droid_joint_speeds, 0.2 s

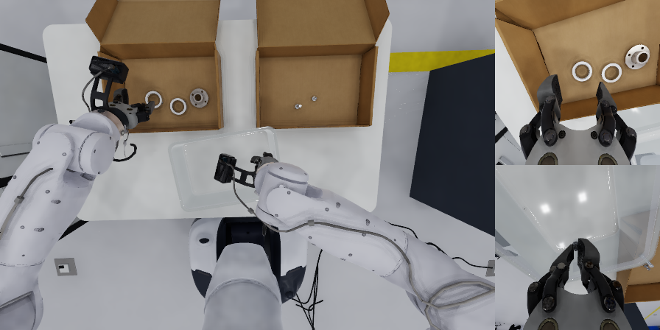R joints -13 -66 -11 -85 -14 -11 66, 421 -64 80, 5 13 -99, 96 -28 1, 6. L joints 16 -54 3 -62 4 12 -48, 604 249 84, 42 -10 -90, -25 -97 -1, 62. Camera 546 -31 710, -19 0 -98, -3 -100 1

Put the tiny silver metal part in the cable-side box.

[0.15, 0.19, 0.19, -0.08, 0.19, 0.25, 0.07, 1.00, -0.30, 0.48, -0.05, -0.60, -0.03, 0.09, -0.33, 0.43]
